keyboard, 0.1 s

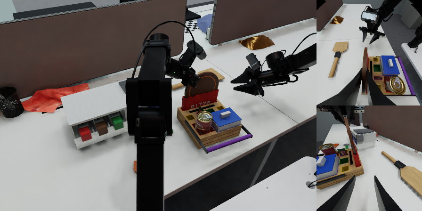R 307 527 740, -96 28 0, 0 0 100, 43. L 136 445 667, 78 53 32, 37 1 -93, 8. Camera 631, 0 65 76, 100 0 0

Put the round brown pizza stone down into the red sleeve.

L> f3 x8
